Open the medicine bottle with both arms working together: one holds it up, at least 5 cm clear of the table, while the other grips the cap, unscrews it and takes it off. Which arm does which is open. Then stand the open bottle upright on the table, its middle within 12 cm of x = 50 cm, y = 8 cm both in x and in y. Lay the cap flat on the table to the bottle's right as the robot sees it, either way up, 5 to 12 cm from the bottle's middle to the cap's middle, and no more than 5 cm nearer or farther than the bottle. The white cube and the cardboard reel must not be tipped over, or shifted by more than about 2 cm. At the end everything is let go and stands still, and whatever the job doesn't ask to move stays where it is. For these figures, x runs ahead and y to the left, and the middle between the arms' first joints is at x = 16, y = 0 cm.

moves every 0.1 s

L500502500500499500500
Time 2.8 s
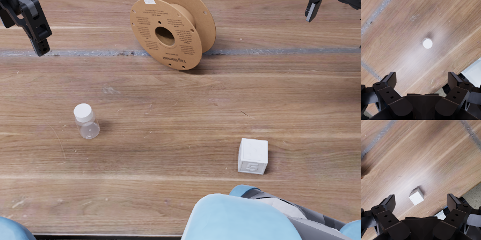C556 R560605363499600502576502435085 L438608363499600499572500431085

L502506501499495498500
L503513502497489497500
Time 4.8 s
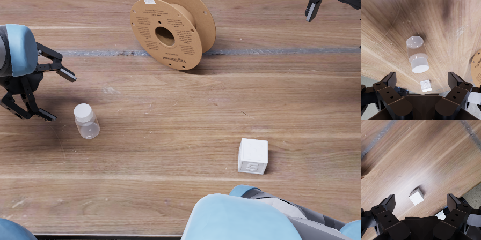C556 R560605363499600502576502435085 L441654367572568491529482594085

L494517494477468485500
L494513495481475488500
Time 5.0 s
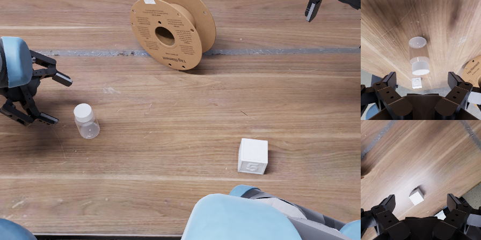C556 R560605363499600502576502435085 L441656367577563495514490599085

L496510495486482491500
L497507496490489494500
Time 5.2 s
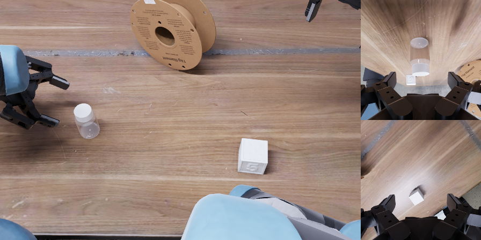C556 R560605363499600502576502435085 L440657367580560498506496600085

L499504496494493496500
L500503497497497498500
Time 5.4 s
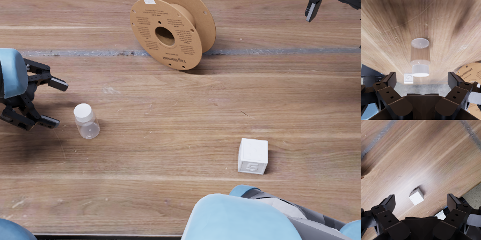C556 R560605363499600502576502435085 L440658367581558499502499600085

L500502497
L500502497
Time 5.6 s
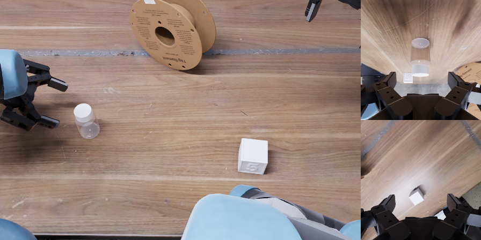C556 R560605363499600502576502435085 L440658366582558499502499600085

L500502497
L500501498
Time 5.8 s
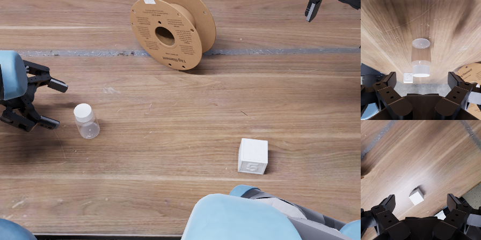C556 R560605363499600502576502435085 L440658366582558499501500600085

hold
hold
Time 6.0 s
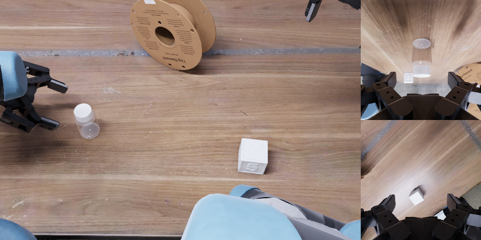C556 R560605363499600502576502435085 L440658366582557499501500600085

hold
hold
R500500500500500500477 L503505500500500500489
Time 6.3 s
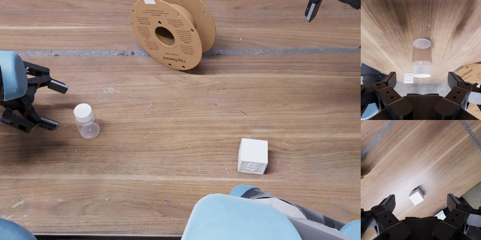C556 R560605363499600502576502435085 L440658366582557499501500600085

R500500500500500500477 L506510500500500500489
R500500500500500500477 L509515500500500500489
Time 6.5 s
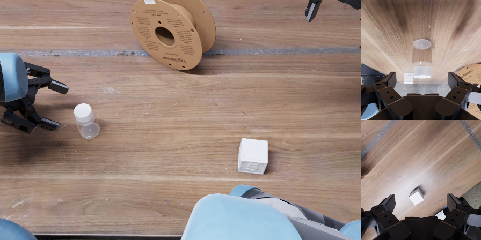C556 R560605363499600502576502435079 L440659366582557499501500600081

L512518500
R500500500500500500489 L512519500
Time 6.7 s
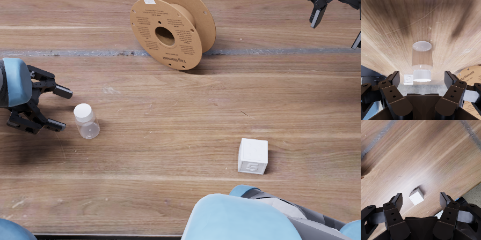C556 R560605363499600502576502435062 L441661366582557499501500600074

L512519500
L512518500
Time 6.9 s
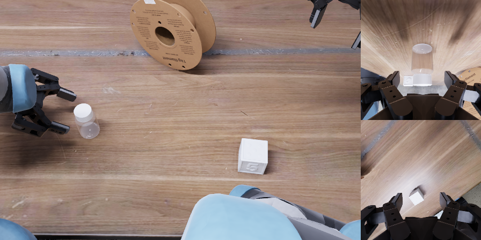C556 R560605363499600502576502435062 L443664366582557499501500600074

L511517500
L510515501
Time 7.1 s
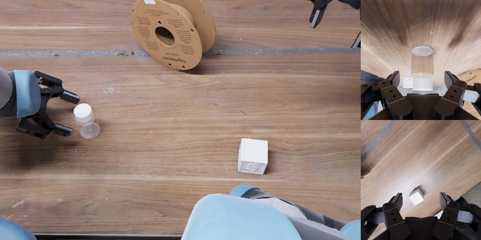C556 R560605363499600502576502435062 L444666365582557499501500600074

L509514501
L508512501
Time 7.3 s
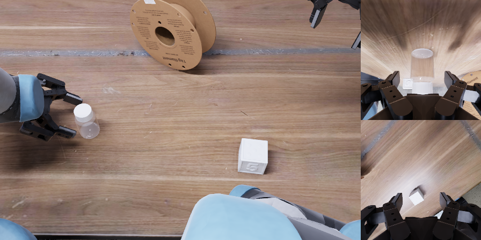C556 R560605363499600502576502435062 L445667366582557499501500600074

L508511500
L507510500
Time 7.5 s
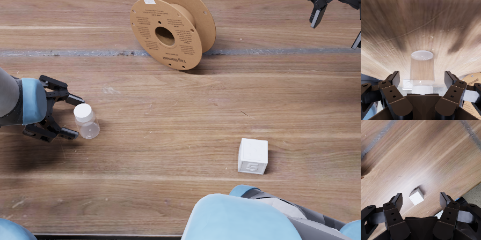C556 R560605363499600502576502435062 L446669366582557499501500600074

L506508500
L505508500
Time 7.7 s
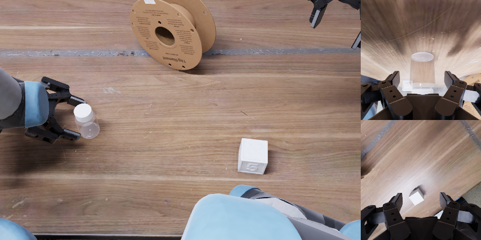C556 R560605363499600502576502435062 L447670366582557499501500600074

L505507500
L504507500
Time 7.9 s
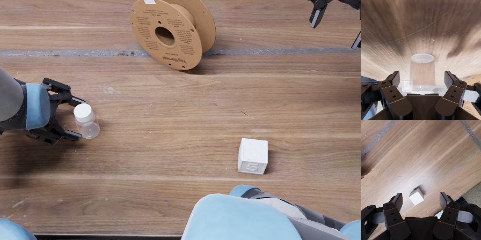C556 R560605363499600502576502435062 L447671365582557499501500600074

L504506501
L504505501
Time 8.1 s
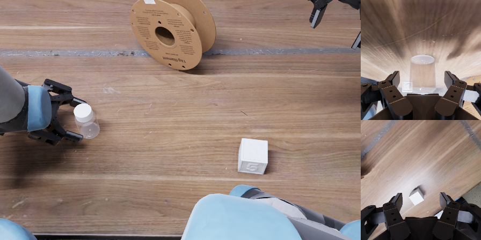C556 R560605363499600502576502435062 L447671365582557499501500600074

L504505501
L504504500
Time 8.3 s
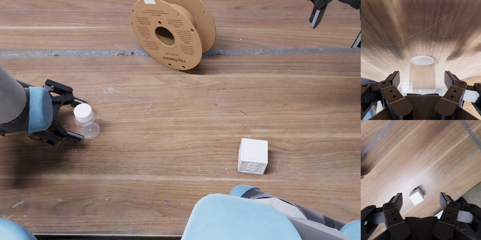C556 R560605363499600502576502435062 L448672366582557499501500600074

L503504500
L503504500
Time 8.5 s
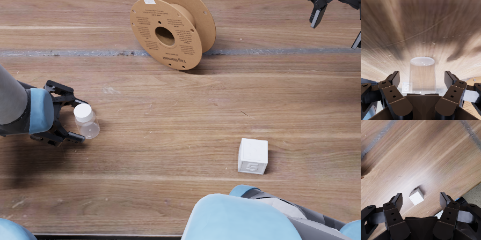C556 R560605363499600502576502435062 L448673366582557499501500600074

L503504500
L503504500
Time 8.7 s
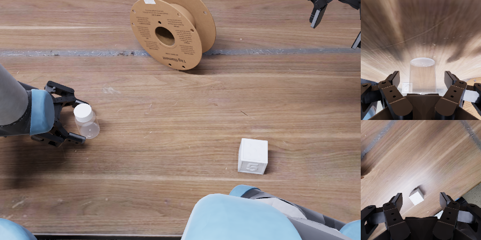C556 R560605363499600502576502435062 L448673365582557499501500600074

L503504501
L503503501
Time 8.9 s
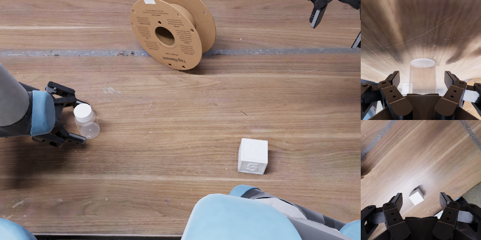C556 R560605363499600502576502435062 L449674365582557499501500600074

L503503501
L503503500
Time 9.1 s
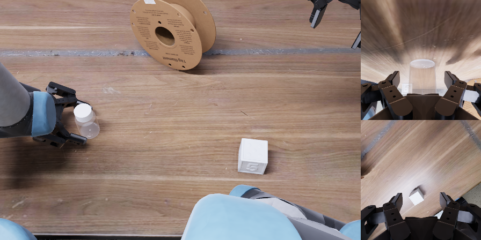C556 R560605363499600502576502435062 L449674366582557499501500600074

L503503500
L503503500
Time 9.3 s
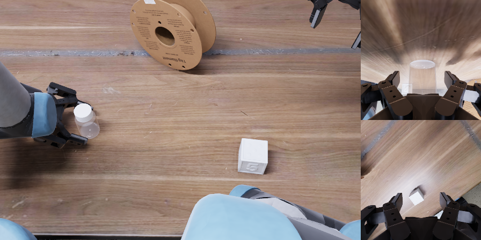C556 R560605363499600502576502435062 L449674365582557499501500600074

L502502500
L502502500
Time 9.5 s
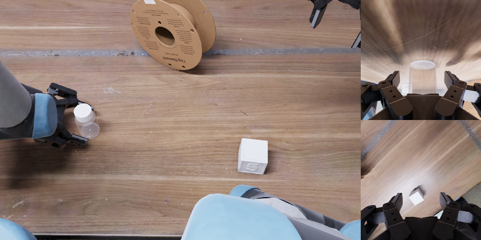C556 R560605363499600502576502435062 L449675365582557499501500600074

L501501501
hold
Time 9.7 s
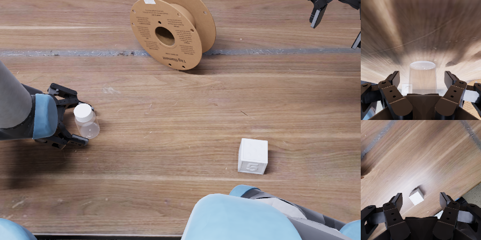C556 R560605363499600502576502435062 L449675365582557499501500600074

hold
hold
hold
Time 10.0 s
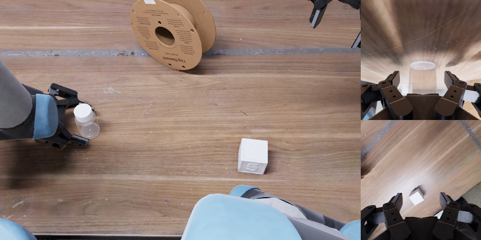C556 R560605363499600502576502435062 L450675365582557499501500600074

L500499501500500500460
L500499500500500500460
